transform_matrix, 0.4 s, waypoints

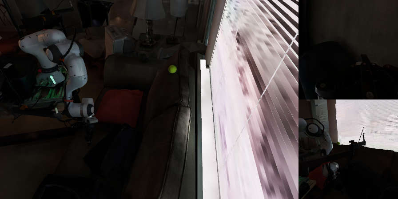R 239 -493 61, -10 -61 -79, 14 77 -62, 0. Camera 549 -1315 1218, 13 72 -68, 98 -17 0
matrix: -0.985 0.141 -0.103 0.239 0.175 0.775 -0.608 -0.493 -0.006 -0.616 -0.788 0.061; gripper: 0.000

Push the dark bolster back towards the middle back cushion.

matrix: -0.991 0.111 -0.068 0.272 0.129 0.776 -0.617 -0.529 -0.016 -0.621 -0.784 0.036; gripper: 0.001
